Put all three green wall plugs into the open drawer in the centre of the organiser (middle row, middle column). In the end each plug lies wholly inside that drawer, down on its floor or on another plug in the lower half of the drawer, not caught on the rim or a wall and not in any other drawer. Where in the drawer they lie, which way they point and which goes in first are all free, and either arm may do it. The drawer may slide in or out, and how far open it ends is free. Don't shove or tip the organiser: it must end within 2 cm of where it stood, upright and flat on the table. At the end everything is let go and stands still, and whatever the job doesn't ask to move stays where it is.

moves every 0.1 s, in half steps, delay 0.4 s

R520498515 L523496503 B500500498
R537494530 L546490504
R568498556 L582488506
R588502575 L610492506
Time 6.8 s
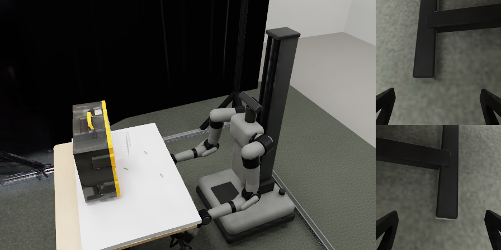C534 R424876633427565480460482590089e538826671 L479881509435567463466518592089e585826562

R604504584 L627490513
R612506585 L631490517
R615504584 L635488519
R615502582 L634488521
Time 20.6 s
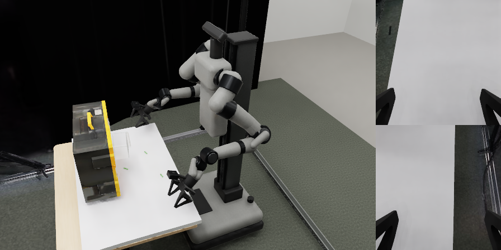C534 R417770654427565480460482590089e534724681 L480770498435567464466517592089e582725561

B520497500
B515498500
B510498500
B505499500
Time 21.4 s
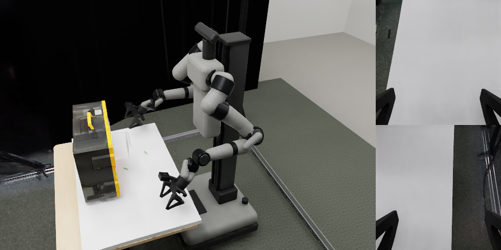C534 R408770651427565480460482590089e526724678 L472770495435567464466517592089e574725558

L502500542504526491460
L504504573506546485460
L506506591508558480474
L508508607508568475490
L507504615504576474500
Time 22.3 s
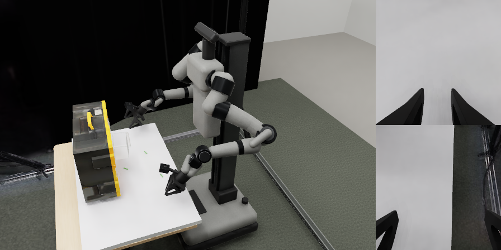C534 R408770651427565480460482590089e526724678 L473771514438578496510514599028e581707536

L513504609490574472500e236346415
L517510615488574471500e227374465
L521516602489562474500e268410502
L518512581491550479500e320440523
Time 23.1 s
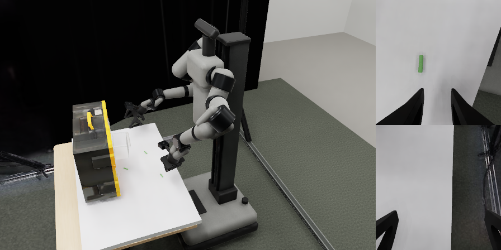C534 R409770651427565480460482590089e526720678 L474772554478593529584502555028e527662501

L495498496
L495498496
hold
hold
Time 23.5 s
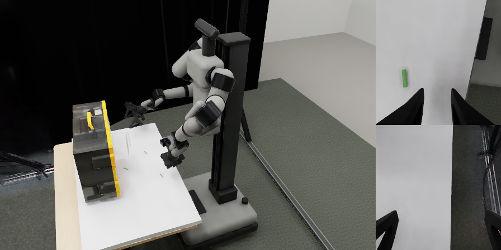C534 R409770652427565480460482590089e526720678 L476773558483594529588501548028e516660503

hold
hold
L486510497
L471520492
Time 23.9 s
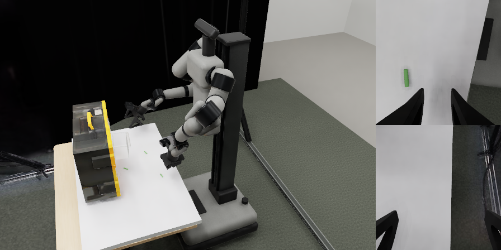C534 R409770652427565480460482590089e526720678 L475773557483594530588501548028e516659504

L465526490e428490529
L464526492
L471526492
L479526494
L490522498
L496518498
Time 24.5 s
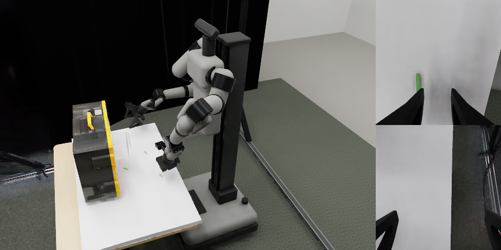C534 R409770652427565480460482590089e526720678 L469777556482594530587501549028e507658507

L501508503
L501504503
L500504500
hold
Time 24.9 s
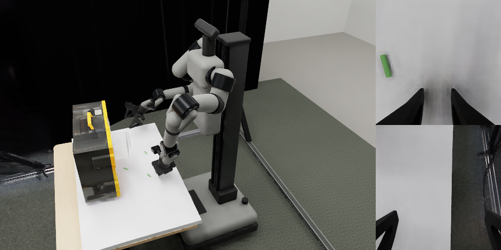C534 R409770652427565480460482590089e526720678 L465782554483594530588501548028e496658513

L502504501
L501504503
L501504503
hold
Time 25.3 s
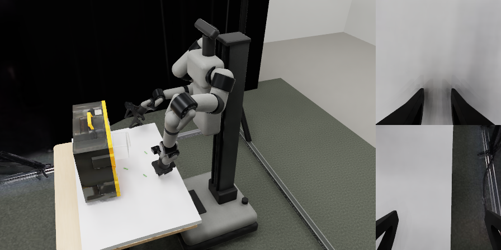C534 R409770652427565480460482590089e526720678 L465782554483594530588501548028e495658514

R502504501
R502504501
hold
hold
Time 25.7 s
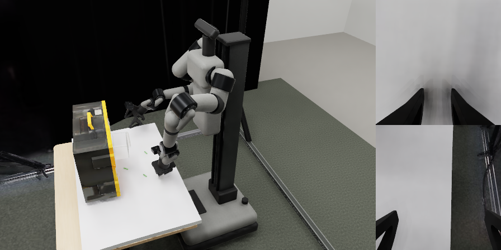C534 R409770652427565480460482590089e526720678 L465782554483594530588501548028e494657515

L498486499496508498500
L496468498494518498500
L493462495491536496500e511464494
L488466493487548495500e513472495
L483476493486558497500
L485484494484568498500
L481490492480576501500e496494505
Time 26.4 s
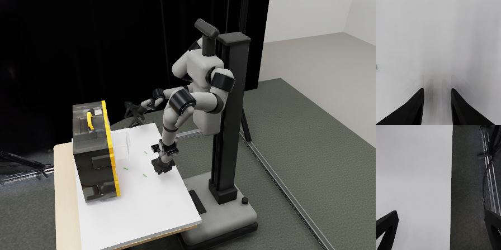C534 R409769652427565480460482590089e526720678 L465779554487595529591500541028e493654516

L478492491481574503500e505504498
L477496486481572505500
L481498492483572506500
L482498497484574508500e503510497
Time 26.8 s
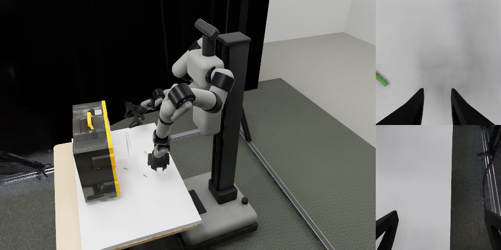C534 R409769652427565480460482590089e526720678 L462775554501598522600500498028e492649517

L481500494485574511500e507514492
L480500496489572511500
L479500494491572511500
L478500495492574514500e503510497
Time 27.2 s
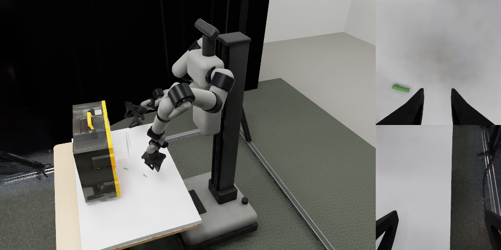C534 R409769652427565480460482590089e526720678 L458773552504600507585500448028e492649517

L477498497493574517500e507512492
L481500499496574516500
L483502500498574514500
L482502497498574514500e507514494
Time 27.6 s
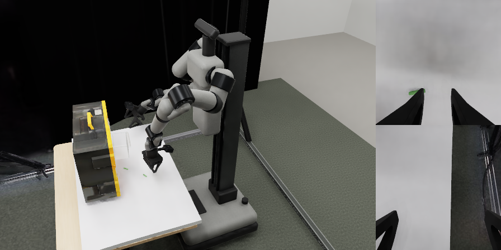C534 R409769652427565480460482590089e526720678 L455773552498600499548500412028e492650517

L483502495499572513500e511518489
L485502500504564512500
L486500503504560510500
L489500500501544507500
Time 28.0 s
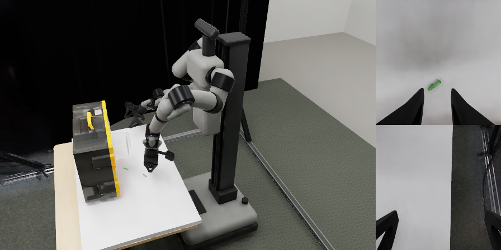C534 R409769652427565480460482590089e526720678 L452773552487599500495500400028e492651517

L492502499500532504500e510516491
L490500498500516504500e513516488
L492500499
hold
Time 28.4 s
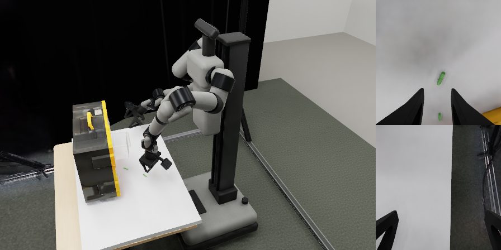C534 R409769652427565480460482590089e526720678 L450773552482598509453500412028e493653516

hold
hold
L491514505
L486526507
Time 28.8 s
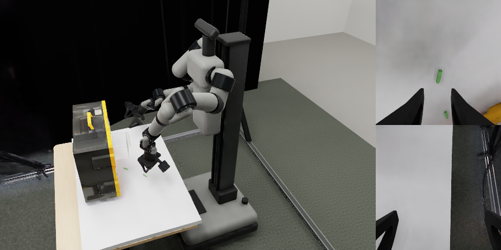C534 R409769652427565480460482590089e526720678 L449773551482598511443498418028e494654516

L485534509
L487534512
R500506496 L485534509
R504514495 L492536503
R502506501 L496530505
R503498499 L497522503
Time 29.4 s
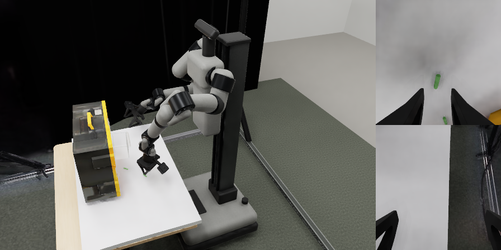C534 R408768652426565481461481590089e526722678 L447777552481598510444498417028e492658517

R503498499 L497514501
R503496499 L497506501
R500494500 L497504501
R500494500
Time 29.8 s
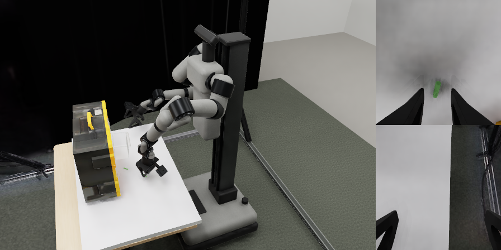C534 R408770652426565481460482590089e526727679 L445782553481598511444498417028e492663517

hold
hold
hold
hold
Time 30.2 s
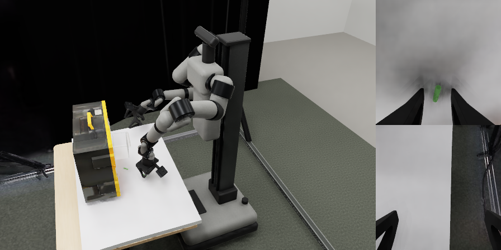C534 R408770652427565481460482590089e526728679 L445783553481598511444498417028e492665517

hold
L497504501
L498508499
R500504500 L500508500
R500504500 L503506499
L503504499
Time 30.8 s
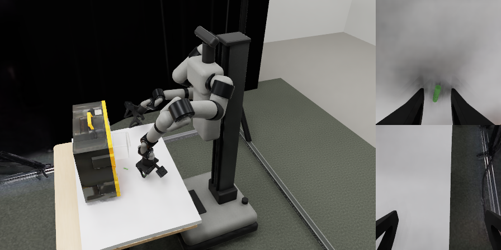C534 R408769652427565481460482590089e526728679 L445783553481598511444498417028e492665517

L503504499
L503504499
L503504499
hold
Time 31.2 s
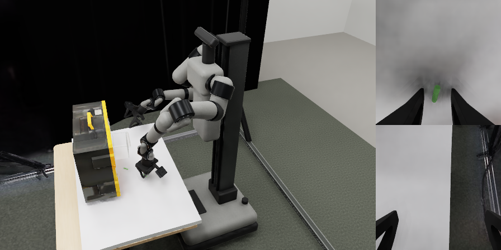C534 R408769652427565481460482590089e526729679 L445783553481598511444498417028e492666517

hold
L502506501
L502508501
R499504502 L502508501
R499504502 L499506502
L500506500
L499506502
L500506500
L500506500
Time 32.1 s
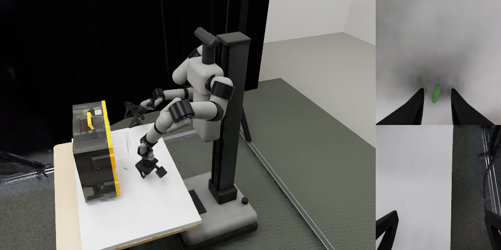C534 R408769651427565480460482590089e526729680 L445783553481598511444498417028e492666517

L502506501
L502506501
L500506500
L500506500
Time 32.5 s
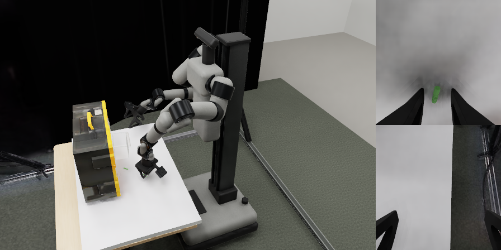C534 R408769651427565480460482590089e525729680 L445783553481598511444498417028e492666517

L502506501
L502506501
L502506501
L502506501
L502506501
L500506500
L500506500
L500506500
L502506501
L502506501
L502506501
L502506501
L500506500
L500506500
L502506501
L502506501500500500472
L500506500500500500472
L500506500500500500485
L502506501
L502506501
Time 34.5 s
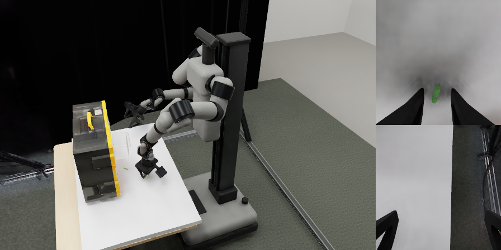C534 R408769651427565480460482590089e525729680 L445783553481598511444499417022e492666517

L502506501
L504506502
L504506502
L502506501
L502506501
L502506501
L502506501
L502506501
L502506501
L502506501
L501482503500496500497
L502458505500492500497
L503422514500480500497
L488392514498470504497
L490378520498462504497
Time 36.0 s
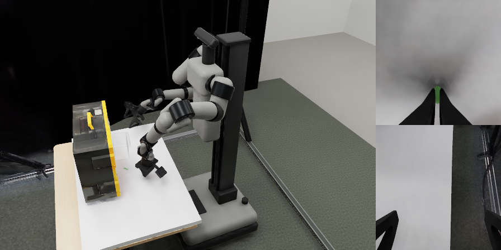C534 R408769651427565480460482590089e525729680 L445783553481598511444498417004e493665517

L492376519498460504497e552438484
L486382518498462504497e548446489
L481388516498462504497
L475406514498466504497
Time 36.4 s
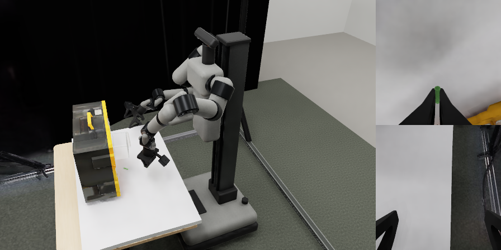C534 R408769651427565480460482590089e525729680 L447769557481598509459500409004e497656515

L471420514498472506497
L459432511497470503497e503484508
L452438513498470499497e494492510
L438444514500466496497
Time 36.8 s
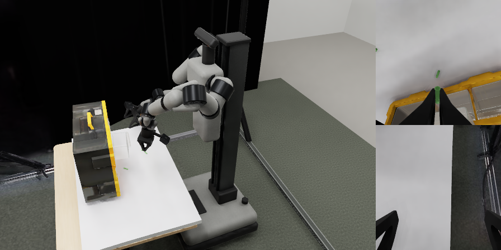C534 R408769651427565480460482590089e525729680 L445747562480598503485500401005e504646514

L440454514499464491497
L442462515498470495497e465500527
L448470511499478497497e475516514
L477490508502488496497
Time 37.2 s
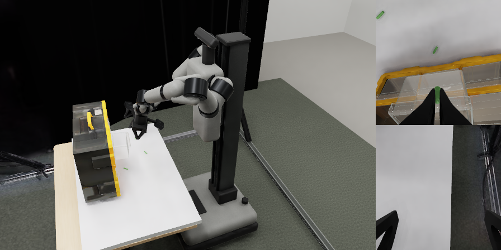C534 R408769651427565480460482590089e525729680 L437733565480598499508500400005e505641516

L494502500
hold
hold
hold
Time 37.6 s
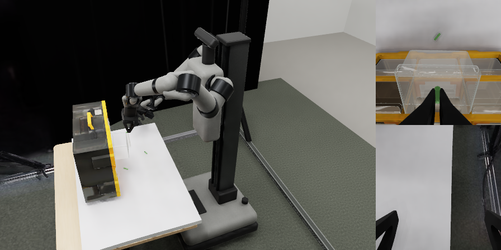C534 R408769651427565480460482590089e525729680 L428726567485599496526500403005e499640521

hold
L481504494
L465508490
L460518488
L466526493e478538502
L474534496e481542499
L478538495
